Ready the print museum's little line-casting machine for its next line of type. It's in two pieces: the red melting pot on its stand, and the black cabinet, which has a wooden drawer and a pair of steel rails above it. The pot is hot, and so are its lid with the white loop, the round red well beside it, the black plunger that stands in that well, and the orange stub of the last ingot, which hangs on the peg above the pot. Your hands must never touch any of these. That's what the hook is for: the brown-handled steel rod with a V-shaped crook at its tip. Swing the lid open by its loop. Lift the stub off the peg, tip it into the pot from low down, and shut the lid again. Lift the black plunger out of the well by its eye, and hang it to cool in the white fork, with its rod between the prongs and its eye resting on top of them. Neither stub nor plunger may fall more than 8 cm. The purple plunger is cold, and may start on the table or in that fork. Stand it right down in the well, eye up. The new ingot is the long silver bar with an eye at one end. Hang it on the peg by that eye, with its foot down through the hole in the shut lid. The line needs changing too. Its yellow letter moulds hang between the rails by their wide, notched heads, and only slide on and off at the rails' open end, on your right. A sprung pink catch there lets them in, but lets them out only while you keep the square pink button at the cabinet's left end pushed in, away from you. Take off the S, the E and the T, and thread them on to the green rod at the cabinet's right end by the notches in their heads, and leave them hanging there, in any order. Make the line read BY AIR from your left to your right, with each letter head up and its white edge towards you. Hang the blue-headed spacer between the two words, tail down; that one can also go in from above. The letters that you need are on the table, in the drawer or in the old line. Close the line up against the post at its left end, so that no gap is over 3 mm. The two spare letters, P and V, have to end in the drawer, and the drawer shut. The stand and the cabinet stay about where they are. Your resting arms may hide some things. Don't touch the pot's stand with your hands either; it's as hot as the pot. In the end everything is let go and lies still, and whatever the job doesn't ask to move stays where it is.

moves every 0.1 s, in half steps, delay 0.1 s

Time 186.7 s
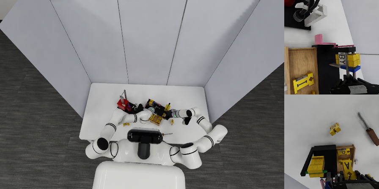C561 R546831378454584527448499415036e611746312 L531840405533571562535430562008e458756343

L541496477499510496492
L541496477499510496492
L541494476499510496492
L542494474497510495492
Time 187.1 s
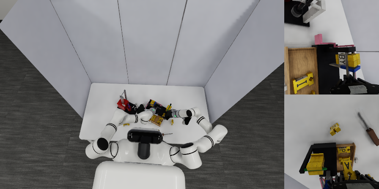C561 R546831378454584527448499415036e611746312 L534840404534571561536430561008e459756343

L539494477497510495492
L533494481499508496492
L528494484499506496492
L526494485499506496492
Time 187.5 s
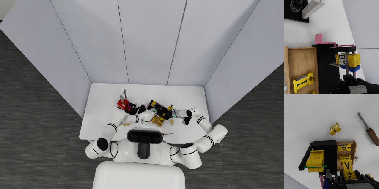C561 R546831378454584527448499415036e611746312 L536840402536571560537430561008e460756342

L523494486499506497492
L523494486499506497492
L523494486499506496492
L523494488501506496492
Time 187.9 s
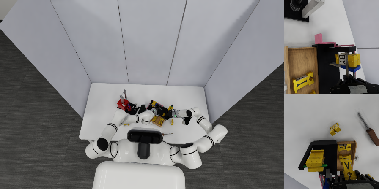C561 R546831378454584527448499415036e611746312 L536840402536572560537430562008e461756342

L523494488501506496492
L521494488501506498492
L520494490501506498492
L520494490499506497492
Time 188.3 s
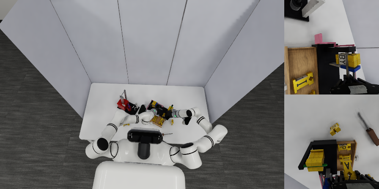C561 R546831378454584527448499415036e611746312 L537840402536571560537430561008e461756342

R498506514502498501490 L515496492501504498492
R497510528 L509498497
R493512542 L505498497501502498492
R489512547501496504490 L502500501500500500492
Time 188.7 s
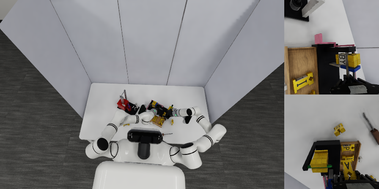C561 R548832382454585528448500414036e609747314 L537840402536571560537430561008e461756342

R495510542 L503500499500500500518
R498506533 L503500499500500500518
R502502528 L503500499500500500515
R503500528
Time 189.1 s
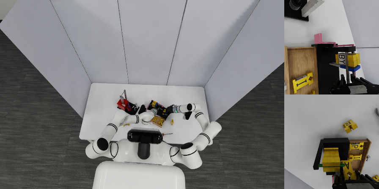C561 R550834390453584527450500414036e605749319 L537840402536571560537430561023e461756342

R501500523 L495488490
R498498518 L487476481
R493500508 L481466475499498497500
R491500503 L475464473497496497500
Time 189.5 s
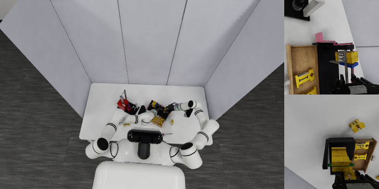C561 R552834395453584527449500414036e602749322 L536837399537571560536430561025e458755343

R490500499 L478474476489484490500
R490500499 L481484479481474481500
R492500499 L481512473470460469533
R492500499 L481536469460446462533
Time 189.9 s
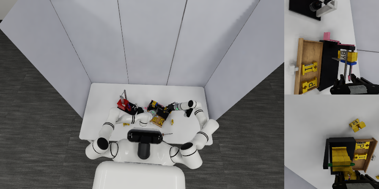C561 R552834395453584527450500414036e602749323 L533832394537573557519434573030e452756344

R494498500 L479560460452436459522e484548465
R496500499 L481568454451432457505
L479572455452432459500
L481568456453434462500
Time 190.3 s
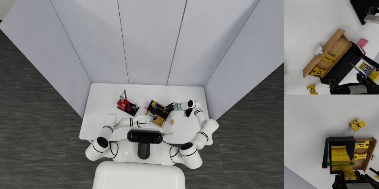C561 R551834395452584527450500413036e601749323 L529843386535580549464464586057e449765338

L484558463461444471500
L489548469468454477500e500518479
L494530479480468485500e499502496
L494518487488482492500
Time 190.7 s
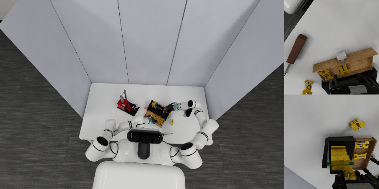C561 R551834395452584527450499413036e601749323 L526854380535584541429496570057e448772330

L495508496494494498500
L496504499
hold
hold
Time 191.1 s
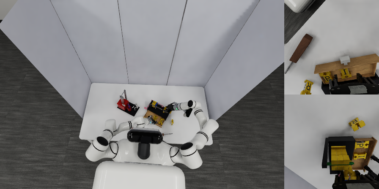C561 R551834395452584527450499413036e601749323 L526855378535585539425500567057e448772330

hold
R497500503
R494500504
R491498508
R489498507
R489498507498500499490
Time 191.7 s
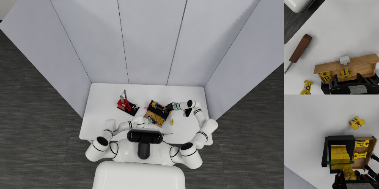C561 R550834396452584527450499414036e600749324 L526856379535585539425500567057e448771331

R492500506
R492498506
R492500504
R497500503
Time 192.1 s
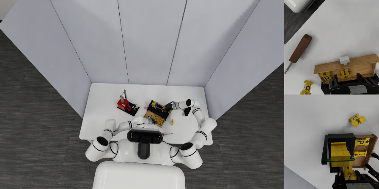C561 R548834397452584527449499414036e599749325 L526856379535585539425500567057e448771331

hold
hold
hold
R491500503
R482500509
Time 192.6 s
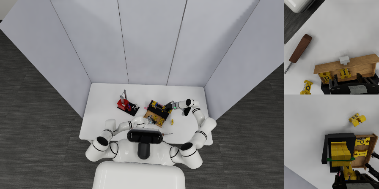C561 R548834397452584526449499414036e598749326 L525856379535585539425500567057e448771331

R475500513
R472500516
R469500517
R469498519
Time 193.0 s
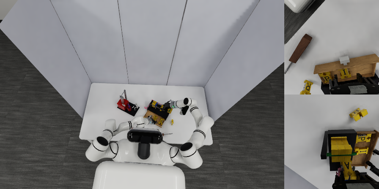C561 R544834400453584526450499414036e595749329 L525856379535585539425500567057e448771331

R466500521
R459500523
R462502519
R469502517
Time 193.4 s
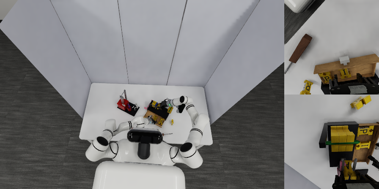C561 R537834404452584526449498414036e589749333 L525856379535585539425500567057e448771331

R479504512
R482502509
R490500505
R495498503
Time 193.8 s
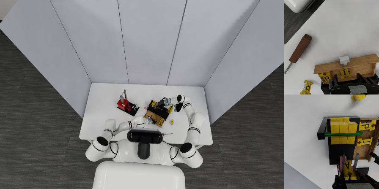C561 R533835406453584526450499414036e584749335 L525856379535585539425500567057e448771331

hold
hold
R497498501500500500515 L506514508
R497498501500500500515 L510530516
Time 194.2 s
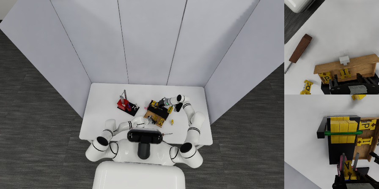C561 R533835406452584526450499414037e584749335 L525856379534585539425499567057e449771331

R500500500500500500512 L518536516
L525538514e542486507
R510484495 L522530509e537484510
R520466490 L517518506
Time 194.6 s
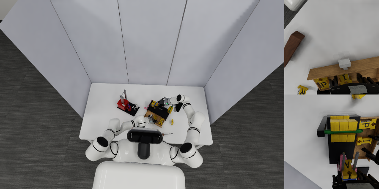C561 R532834406452584526450498414050e585749335 L527864383534585539425499566057e455770331

R532462491 L513508500
R535470495 L509502499
R524484497 L506500496
R516494501 L504500495
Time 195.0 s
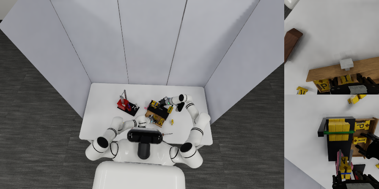C561 R535828404452584526450498413050e591746333 L529865384534585540425499566057e458767333

R508500501 L504500495
R508500502 L503500497
R508500502 L503500497501502498460
R508500502 L503500499501502498460
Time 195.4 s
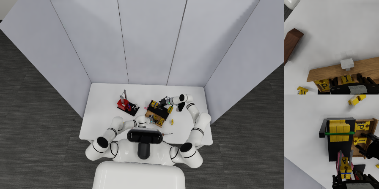C561 R536828404452584526450498413050e591746333 L529865384535585539425500567051e458767333

R504500501 L500500500500500500466
L497500501500500500484
L497500501500500500487
L500500500500500500488
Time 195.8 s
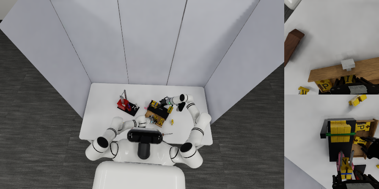C561 R536828404452584526450498414050e592746333 L529865383535585539426500567024e458767333

L500500500500500500488
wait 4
R497498495497512510500 L500482500
R494496492496522518500 L500462500
R489494482486542536500 L493442502508506496490
R485492476478558550500 L484430503514510494490
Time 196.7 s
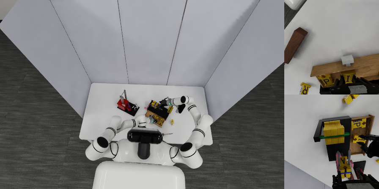C561 R535827403448580530440490421050e595748329 L530860383536584539426500568024e453767334

R485498468463566551500 L461424502531520487490
R482500465451566549500 L449420502547528479490
R477496467442562542500 L437448499550528481490
R479498468436558534500 L442468496552526481490
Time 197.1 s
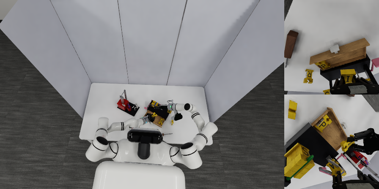C561 R532827397438570535422447466050e601754320 L523844383552568552437490577024e432770330

R478500470432556522500 L461488492538518487490
R478500472427554512500e486474537 L469502492523510493490
R478498476429550500500e469462557 L489500496510504495490
R478504476425550491500 L499502496
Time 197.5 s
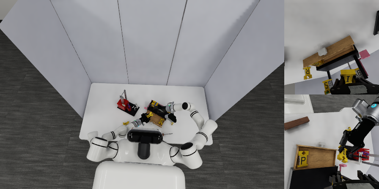C561 R529828389440577523431436534050e599750324 L516841383563550559445475580024e421778311

R480500479435540485500
R475496486444534484500
R476500484462522488500
R476498488477512493500
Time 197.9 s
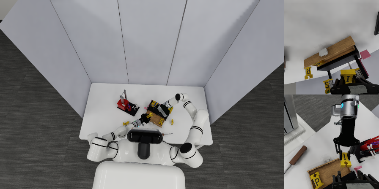C561 R528829386453588502443468576050e588742337 L516842382564549559445475580024e421778309

R484502491489504496500
R487500496
R489500494
R493500496
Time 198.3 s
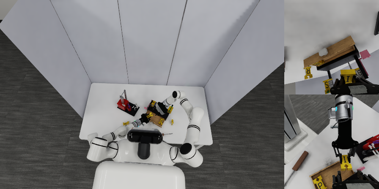C561 R526829385456590498446475580050e582741340 L516841382564549559445476580024e421778309

R493500496
R491500495
R493500496
R494500498
hold
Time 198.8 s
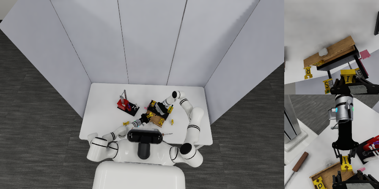C561 R525829384456590497446475580050e582741340 L516841382564549559445476580024e421778309

hold
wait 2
R494514500502498501500
R485528500
R480536498500496500500
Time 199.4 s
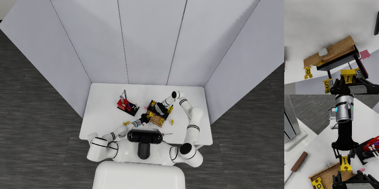C561 R524831385455589498445474579050e581742340 L516841382564549559445476580024e421778309

R482536496
R482528496
R486522498
R492512499
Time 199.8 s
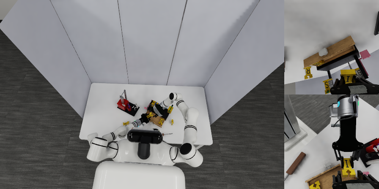C561 R521837384455589497444474579050e576745340 L516841382564549559445476580024e421778309

R496504499
hold
hold
R502500501500500500475
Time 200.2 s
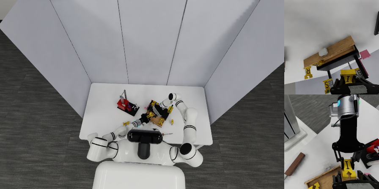C561 R520838384455589497443474578050e575746340 L516841382564549559445476580024e421778309

R502500501500500500475
R502500501500500500483
R502500501500500500489
R500500500500500500489
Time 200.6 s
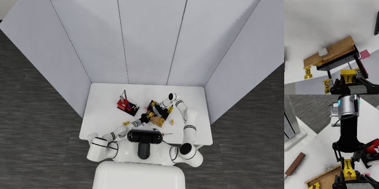C561 R520838384455589497443474578036e575746340 L516841382564549559445476580024e421778309

R499500502500500500489
hold
hold
hold
hold
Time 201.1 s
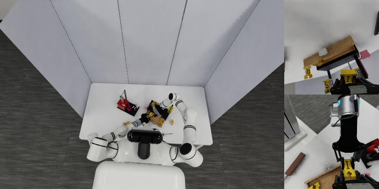C561 R520838384455589497443475578036e574746340 L516841382564549559445476580024e421778309

L500500500500500500522
L500500500500500500522
L500500500500500500517
hold
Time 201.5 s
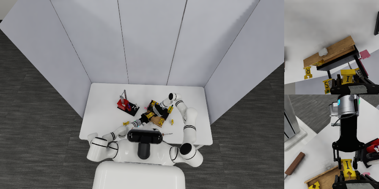C561 R521838384455589497443475578036e574746340 L516841382564549559445476580043e421778309

hold
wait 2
R506488500 L489492490
R513478500502498501490 L479484481
R526474504516482503490 L466482476499498504500
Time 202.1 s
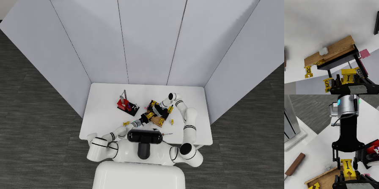C561 R520836384455589496443474578036e576745340 L515840381564549559445476580045e419778309

R538478506530464503490 L461484477498498506500
R548482507547446503490 L449498483496490518500
R554484509558432502490 L435514492496482532500
R561490507564428497490 L416526494489478547500
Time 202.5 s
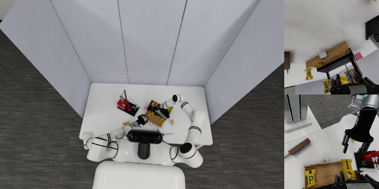C561 R525832384452587504422455544036e587745335 L507839377557555561444472578045e413774311

R561494507564430496490 L399534495484474558500
R558498504563430493490 L394538489474484555500e523488547
R557502506564430489490 L403536481464494545500e512478548
R556508503565432487490e540530435 L406534486459502529500
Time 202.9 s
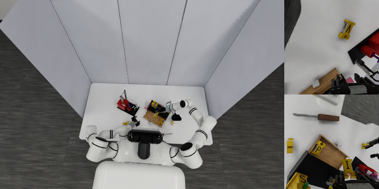C561 R534830385448584518416453473036e600747325 L487846375524579556448462576045e415770321

R556512501566434485490e532536433 L408530491458512518500
R551520498557442485490 L402530498460524500500
R540518498551450485490 L407530495463530486500
R521510500528476492490 L433514506478512489500e455438509
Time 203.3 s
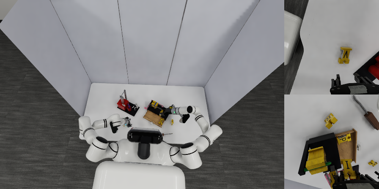C561 R544832387445578530440488421036e606752315 L470854371523594527465482592045e407756330

R517508506509492497490 L455506509486510485500e474460502
R517504520511488497490 L461512498485518481500
R515504518507494498490 L452512506489504488500
R510502516 L478504503493498489500
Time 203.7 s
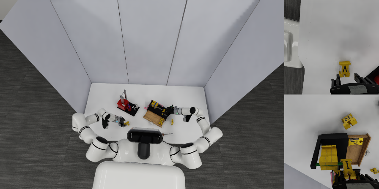C561 R548833389445576533448500414036e606754313 L459856371534593513477495597045e400747331

R511500525 L485504500492504491500
R515498530 L488504498493500496500
R509500524
R503500511 L503500497
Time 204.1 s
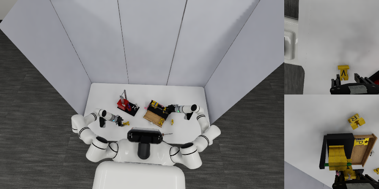C561 R551833394445576533449500414036e604754316 L456857371539592509478500598045e400748330

L503500497
L503500497
hold
hold
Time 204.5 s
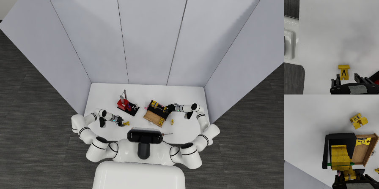C561 R551833395445576533448500414036e603754317 L456857371539592509478500598045e400748329

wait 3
R497500501
R495502503
R492502506499500497490
R491502508
R491498510
R491500508499498497490
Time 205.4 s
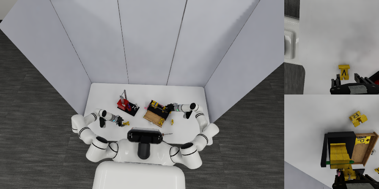C561 R549833396445577533448500414036e602754319 L457857371539592509478500597045e400748329

R494502506
R494500504
hold
hold
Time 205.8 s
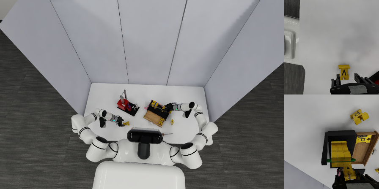C561 R548833397446578532449500414036e600754321 L457857371539592509478500597045e400748329

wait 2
R492500504
R484500510
R477500514
R474500515
R474500517
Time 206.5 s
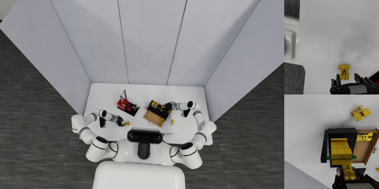C561 R545834399446578532449499414036e598754322 L457857371539592509478500597045e400748329

R472498516
R474500515
R476502515
R479504514
